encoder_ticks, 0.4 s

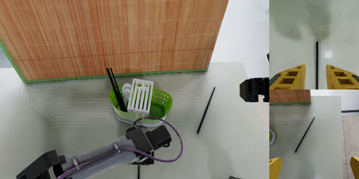R joints -13 77 99 -83 -5 -11, 275 -358 315, 49 -2 -87, -1 -100 1, 93. L joints -65 107 74 -57 0 -59, 142 6 53, 0 -1 -100, -10 -99 1, 25. Camera 32 22 849, 44 -2 -90, -5 -100 -1
1901,2922,3172,1102,1989,1924,93,1310,3261,2889,1399,2049,1379,25

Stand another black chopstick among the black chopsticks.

1901,2922,3172,1102,1989,1924,93,1307,3286,2855,1472,2046,1370,26
